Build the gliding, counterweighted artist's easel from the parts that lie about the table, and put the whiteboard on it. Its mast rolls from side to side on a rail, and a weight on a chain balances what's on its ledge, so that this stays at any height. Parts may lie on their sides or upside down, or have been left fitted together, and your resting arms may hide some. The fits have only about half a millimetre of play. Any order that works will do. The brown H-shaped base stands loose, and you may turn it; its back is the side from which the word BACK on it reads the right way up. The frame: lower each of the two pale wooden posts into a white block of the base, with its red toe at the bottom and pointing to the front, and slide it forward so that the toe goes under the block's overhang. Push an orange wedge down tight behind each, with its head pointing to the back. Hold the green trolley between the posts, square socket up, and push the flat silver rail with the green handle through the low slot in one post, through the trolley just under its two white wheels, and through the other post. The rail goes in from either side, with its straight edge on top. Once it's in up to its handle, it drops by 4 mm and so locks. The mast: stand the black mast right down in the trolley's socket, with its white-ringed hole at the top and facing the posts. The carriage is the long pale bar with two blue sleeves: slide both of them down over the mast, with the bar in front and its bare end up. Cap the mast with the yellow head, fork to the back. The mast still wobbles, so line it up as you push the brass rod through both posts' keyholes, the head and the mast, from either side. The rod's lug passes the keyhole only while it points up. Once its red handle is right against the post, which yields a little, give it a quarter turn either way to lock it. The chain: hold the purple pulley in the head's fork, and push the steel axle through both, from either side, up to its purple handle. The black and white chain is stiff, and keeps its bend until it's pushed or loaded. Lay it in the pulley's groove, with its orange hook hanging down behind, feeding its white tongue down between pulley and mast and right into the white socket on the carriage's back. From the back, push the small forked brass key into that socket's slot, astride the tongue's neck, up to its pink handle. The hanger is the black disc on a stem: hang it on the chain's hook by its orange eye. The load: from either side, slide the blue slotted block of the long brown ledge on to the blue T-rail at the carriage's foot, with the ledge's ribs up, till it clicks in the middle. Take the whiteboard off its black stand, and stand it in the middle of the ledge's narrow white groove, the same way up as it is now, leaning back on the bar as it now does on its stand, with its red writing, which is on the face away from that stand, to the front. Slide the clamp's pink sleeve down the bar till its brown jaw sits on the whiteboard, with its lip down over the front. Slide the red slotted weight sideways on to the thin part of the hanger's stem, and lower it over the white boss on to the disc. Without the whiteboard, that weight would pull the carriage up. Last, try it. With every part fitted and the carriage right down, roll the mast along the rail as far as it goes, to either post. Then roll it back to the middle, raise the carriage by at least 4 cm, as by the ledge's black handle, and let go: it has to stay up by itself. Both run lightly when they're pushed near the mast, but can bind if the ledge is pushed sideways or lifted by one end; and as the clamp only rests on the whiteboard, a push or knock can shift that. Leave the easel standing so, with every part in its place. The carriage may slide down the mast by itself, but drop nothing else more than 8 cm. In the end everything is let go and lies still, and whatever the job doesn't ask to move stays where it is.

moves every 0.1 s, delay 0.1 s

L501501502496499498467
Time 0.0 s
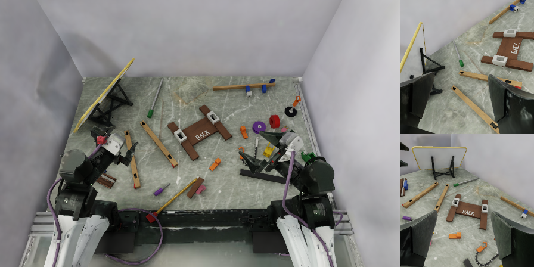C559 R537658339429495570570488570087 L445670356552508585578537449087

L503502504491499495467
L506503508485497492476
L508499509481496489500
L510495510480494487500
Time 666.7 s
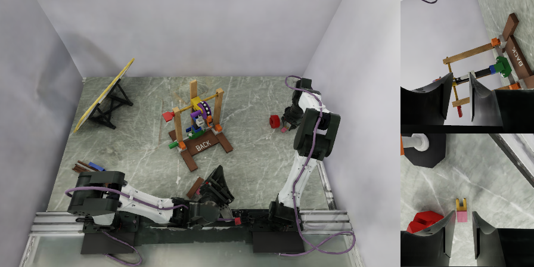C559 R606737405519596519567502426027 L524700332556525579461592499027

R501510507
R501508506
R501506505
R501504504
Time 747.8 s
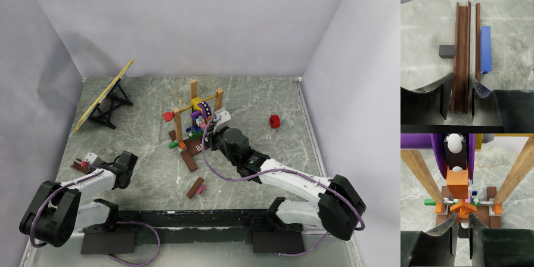C559 R506692372450529582585500552015 L395733345421546542546497589026

R501501499500501499521 L498499498
L498500498
L499499498
L499500498
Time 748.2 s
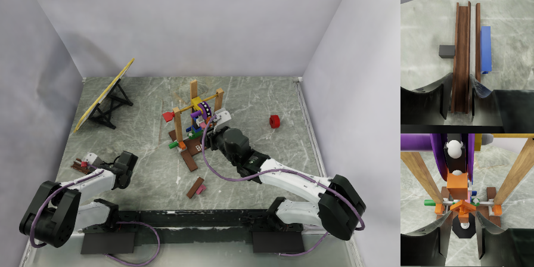C559 R506691372451528582586500551036 L395733345421546542546497589026

L499499498
L498500498
L498500498
R499502499 L498500498
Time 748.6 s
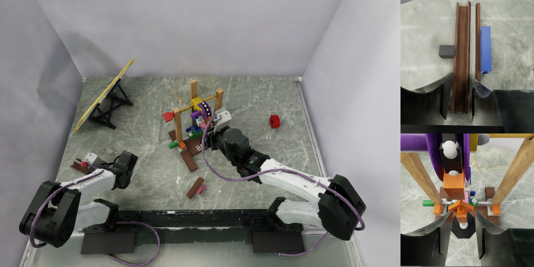C559 R507691372452528583586500550036 L395733345421546542546497589026

R499502499 L499499498
R499502499 L499499498
R499502499 L499500498
R499502499 L499499498
L499500498
L498500498
L498499498
L498499498
L499500498
L499500498
L499500498
L499499498
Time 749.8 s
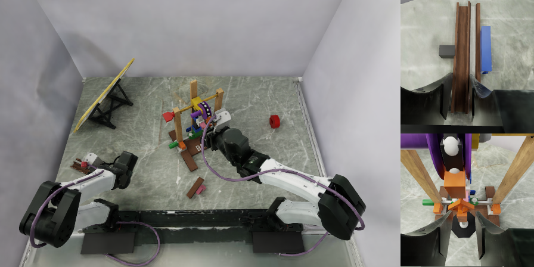C559 R507692372452529583586500551036 L395733345421545542546497589026

L498499498
L498499498
L498499498
L499500498
L499499498
L499499498
L499499498
L498500498
L498499498
L498499498
R506496489 L499490498
R512493477 L499481498
R521491469499500499500 L500466500
R531493467498501496500 L502454505
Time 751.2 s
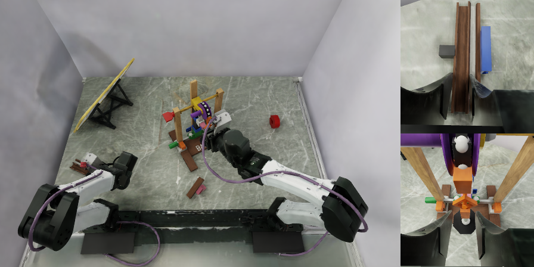C559 R507688367449527582585500553036 L394731343421546541546499589026

R532504474495502494500 L503454507
R529519494490502488464 L510462514499503496490
R524529512486501485464 L517470519496507493490
R522529525485500483477 L525472528496510490490
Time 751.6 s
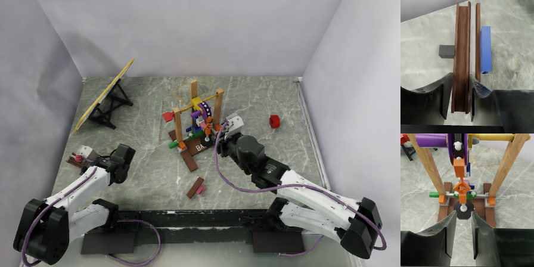C559 R515686363451532581585498552000 L396720347423548543547496588026

R515518520488498488500 L521477526497509491490
R513514519488495491500 L522479526497510492490
R515510522488494494500 L524480526496512491490
R520511532486495494500 L529475532497514490490
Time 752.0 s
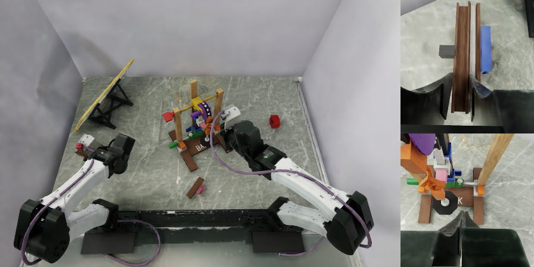C559 R521693372457548576585494552000 L403716354432556548554494584026

R515512524489495495500 L524477528499512491490
R513515519488492497500 L523478527499513492490
R514516519487491500500 L523479527500514492490
R518516527485491501500 L527474533501516491490
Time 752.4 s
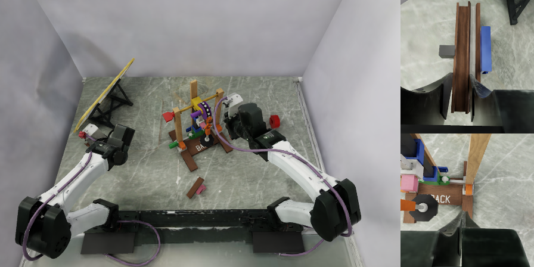C559 R528698384459561567584497554000 L410712361444564553564493576026

R515513522488493501500 L524475531503513492490
R511516518488489504500 L526473533504515492490
R509518517488486507500 L528472534504517492490
R511519521488486509500 L529470536504518492490
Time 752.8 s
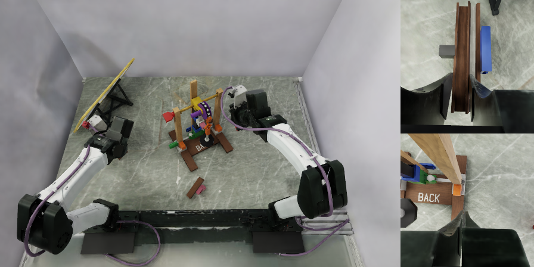C559 R532703391454567558581505559000 L415709366454568557572491569026

R510526523488485511500 L532466540505521491490
R503528519488482514500 L534465542506524491490
R497520511491483513500 L529469536506521493490
R493522510493482516500 L530469536507523494490
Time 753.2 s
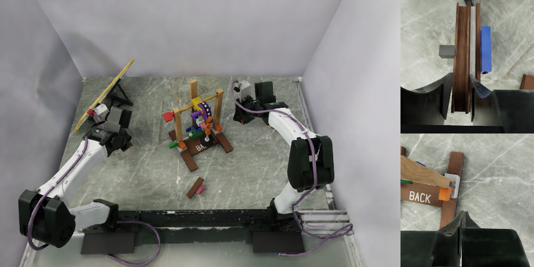C559 R536713400443570544574519565000 L422704374470572563583487555026

R490523508494481519500 L532468537508526494490
R490515507496484516500 L527470533508521494490
R489521507496485517500 L527469535510522494490
R485521506497485519500 L528468535510523495490
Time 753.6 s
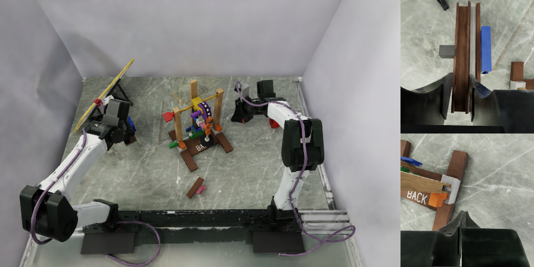C559 R535722403431565530562532572000 L429702379484574566591485539026

R485516507499487519500 L526469534510521495490
R477518504499490515500 L527468536512524496490
R470514500501493512500 L528468536513526496490
R472503501503495509500 L524470532513522496490
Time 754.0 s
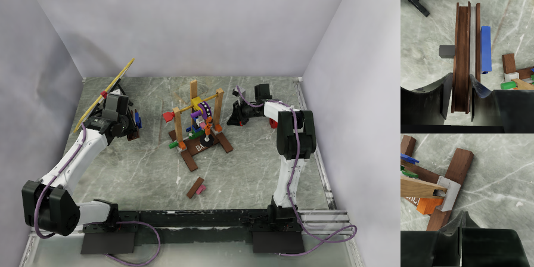C559 R531730406421558522551541575000 L434700384499574567596483520026

R471503498501497508500 L526470534514524496490
R474507493498498506500 L527470535515526496490
R483508492496499505500 L528472537516530497490
R490508491496499504500 L528472538517532497490
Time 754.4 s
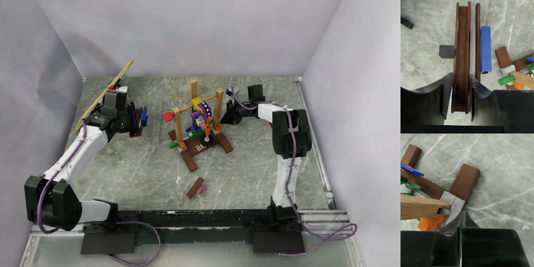C559 R523730407419554522547539579000 L439700388513573567598482501026

R496506491496500504500 L528475537518534498490
R499505492496500503500 L527476535519535498490
R500505491495500503500 L526480533520535498490
R500504491495500503500 L525483531520535497490
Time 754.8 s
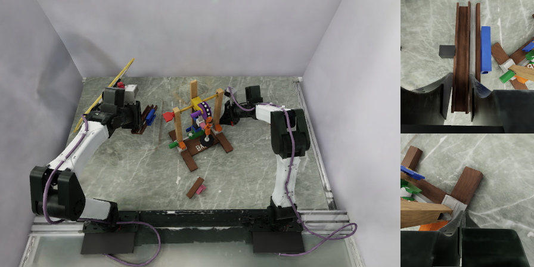C559 R522731407418553522547539579000 L444703393531571564595483473026

R499504491495500503500 L523489527521535497490
R499504491495500503500 L522496523520536497490
R500504491496500503500 L520505516520536497490
R500504491496500503500 L519510512520536496490
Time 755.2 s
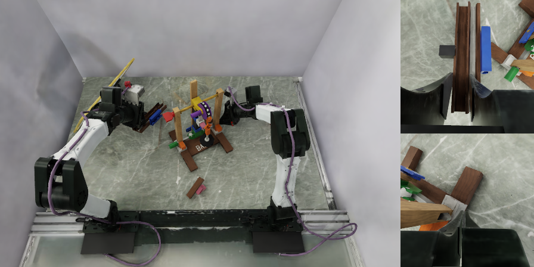C559 R522731407418553522547539579000 L448707396548565558583486447026

R500504491496500503500 L518514506520536495490
R500504491495500503500 L517515503521536493490
R500504491495500503500 L518515497522534492490
R500504491496500503500 L519515492523533490490
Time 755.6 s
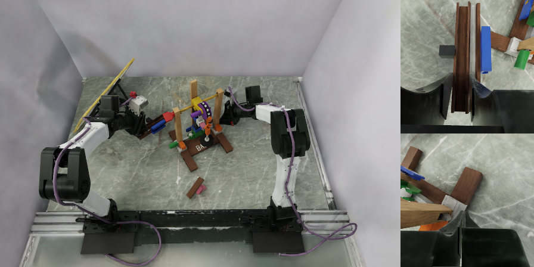C559 R522731407418553523547539579000 L449719392564561547566489426026

R500504491496500503500 L519506494521527490490
R500504491496500503500 L528497500519520491490
R500504491495500503500 L533489505517514492490
R500504490495500503500 L535487506515510493490
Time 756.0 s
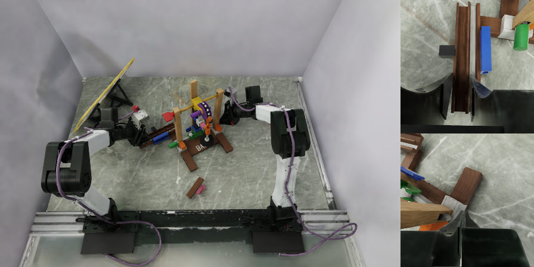C559 R522731407418553523548539579000 L453726386573555541553493415026

R499503491496499503500 L535487505512509493490
R499502492496499503500 L530487506509506494490
R499502493497499503500 L524487509508504494490
R499502492497499503500 L521488510506502495490
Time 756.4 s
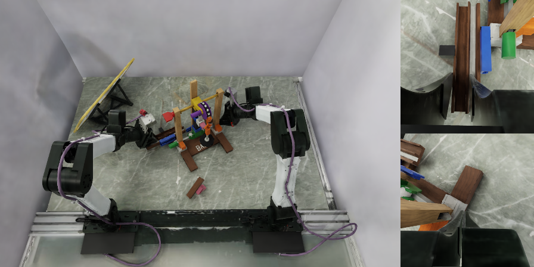C559 R522731407418553522548540578000 L461726385576551539547497412026

R498502492497499502500 L518489510505502495490
R498502492497499502500 L518489510505502496490
R499501493497499503500 L518489510505502496490
R500501494497499503500 L519489510505502495490
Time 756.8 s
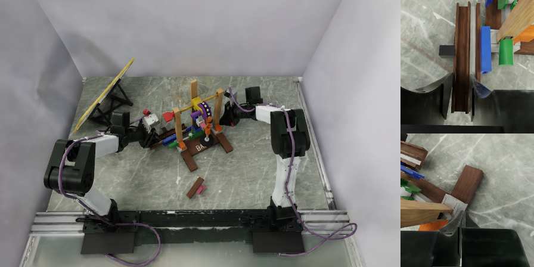C559 R522731406418553522548540578000 L463727386576551540548497412026

R499501494497499503500 L516488509505502495490
R498501493497499502500 L514487508505503495490
R498501493497499502500 L512487507505503495490
R499501493497499502500 L512487507505503495490
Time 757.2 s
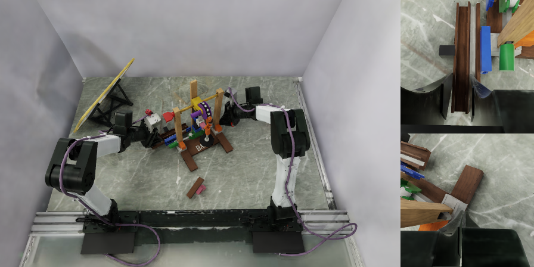C559 R522731406418553522548540578000 L464727386576551540548498413026

R500501494497499503500 L512487506505503495490
R500501494497499502500 L511487506505503495490
R499501494497499502500 L511487506505504495490
R498501493497499502500 L511488506505504495490
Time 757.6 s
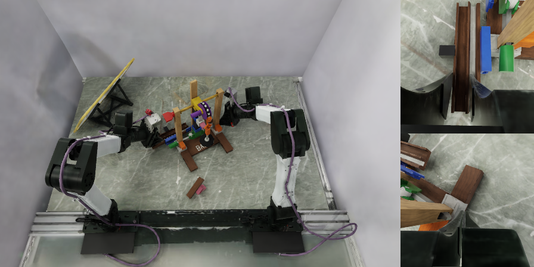C559 R522731406418553522548540578000 L465727386576551541549498413026

R499501493497499503500 L511488506505504495490
R500501494497499503500 L511487506505504495490
R500501494497499502500 L511487506505504495490
R499501493497499502500 L511487506505504495490
R498501493497499502500 L511487506505504495490
R499501493497499503500 L511487506505504495490
R499501494497499502500 L511487506505504495490
R500501494497499502500 L510487505504504496490
R499501493497499502500 L508488504504503496490
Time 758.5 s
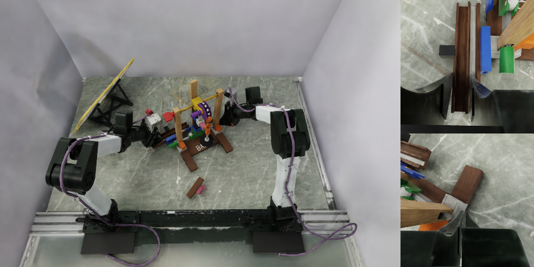C559 R522731406418553522548540578000 L466726387577549541548499412026

R500501494497499503500 L506490504503502497490
R499501493497499503500 L506491503502502497490
R499501493497499502500 L505492503502502498490
R498501493497499502500 L504493502
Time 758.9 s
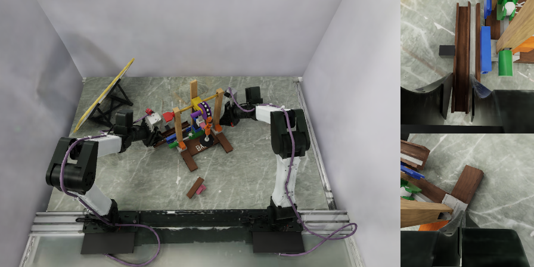C559 R522731406418553522548540578000 L466726387578548541547499412026

R499501493497499502500 L504493502
R500501494497499502500 L504493502
R500501494497499502500 L504493502
R499501494497499502500 L504493502
R499501493497499502500 L504493502
R499501493497499503500 L504494502
R500501494497499502500 L504494502
R499501494497499502500 L503495502
R499501493497499502500 L502497501
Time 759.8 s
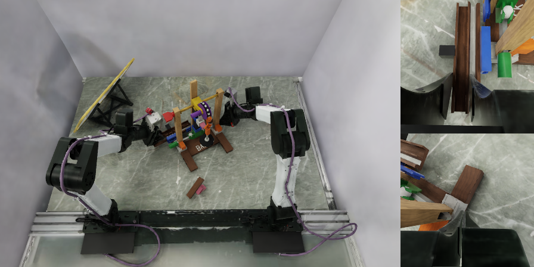C559 R522731406418553522548540578000 L467725388578547541546500411026

R499501493497499503500 L501498501
R500501494497499502500 L500498501
R499501494497499502500 L498499502
R499501493497499502500 L498499503
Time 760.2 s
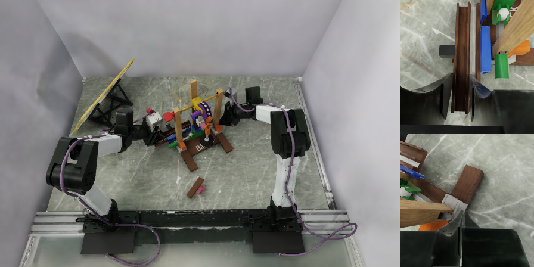C559 R522731406418553522547540578000 L468724387580546540545499411026

R499501493497499502500 L498499503
R500501494497499503500 L498499503
R500501494497499502500 L498499503
R499501493497499502500 L498499503
R498501493497499502500 L498499503
R499501493497499502500 L498499502
R500501494497499502500 L498499502
R500501494497499502500 L498500502
R499501494497499502500 L498500502
R499501494497499502500 L498500502
R499501493497499502500 L498500502
R500501494497499502500 L498500501
R500501494497499502500 L498500501
R500501494497499502500 L498500501
R499501493497499502500 L498500501
R499501493497499502500 L498500501
R499501494497499502500 L498500501
R499501494497499502500 L498500501
R499501494497499502500 L498500501
R499501494497499502500 L498500501
R499501494497499502500
R499502494497499502500
R499502494497500501500
R500503495
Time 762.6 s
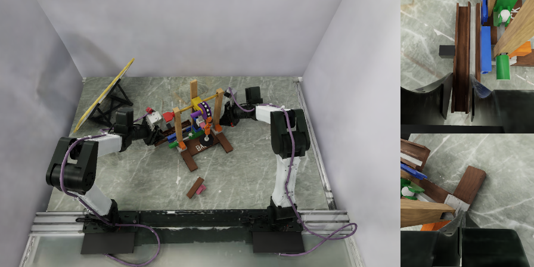C559 R521731406417552521546542579000 L468724388579546540545500411026

R500503496
R501502497
R500502497
R500502497
R500502497 L501500500
R501502498 L502499501
R501502498 L503499502
R501501498 L503498503499500499490
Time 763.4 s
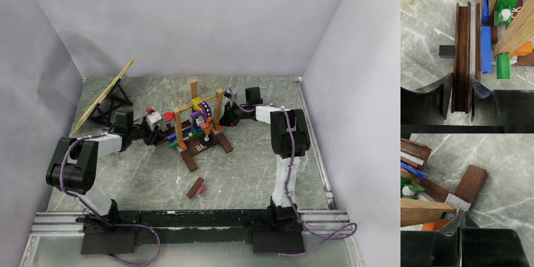C559 R521731405417552521546543578000 L467724388579546540546500411026

R500502498 L504498503
R500502498 L505499503
R500501498 L505501502
R501501498 L506502501
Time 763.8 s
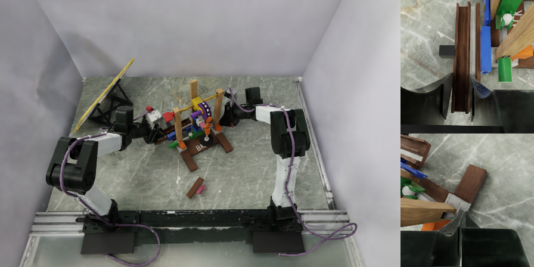C559 R521731405417552521546543578000 L468722389579545541546500411026

R501502498 L507504501
R501501498 L508505500
R500501498 L508506500
R500501498 L507506501
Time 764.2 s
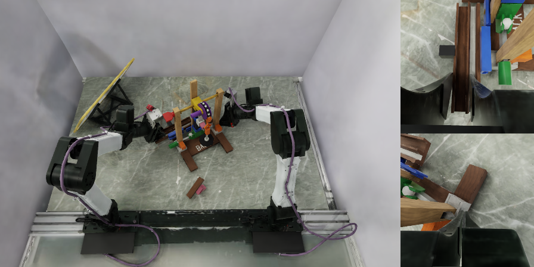C559 R521731405417552520546543578000 L469722390579545541546500411026

R500501498 L507505502
R501501498 L507505502
R501501498 L506505501
R500501498 L505506500
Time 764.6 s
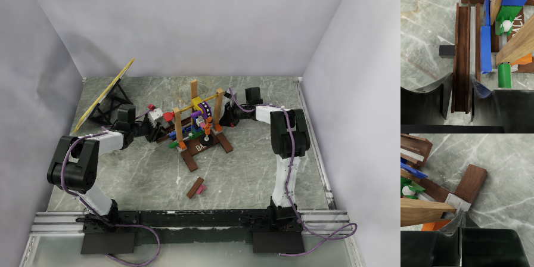C559 R521731405417552520546543578000 L470722390579546541546500411026

L504506500
L504505501
L504505501
L504505500
L504505500
L504505500
L504505500
L504505500
L504505500
L504504500
L502502500
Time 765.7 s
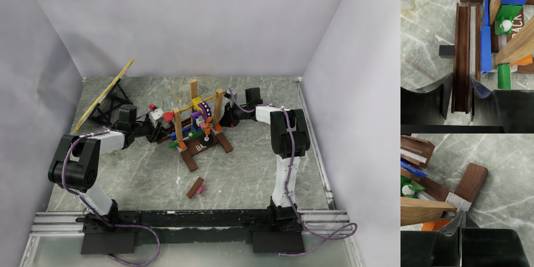C559 R521732405417552520546544577000 L471723390579546540546498411026

L501499501
L500498502
L500498502
L500498502
L500498502
L500498502
L500498502
L500499502
L500499502
L500499501
hold
L501499502
L502499502
L504499503
L504499503
L505500503
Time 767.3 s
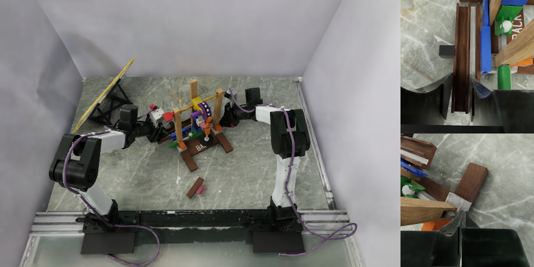C559 R521732405417552520546544577000 L471723391579546539545498411026

L504500503
L504500503
L504499503
L505500503
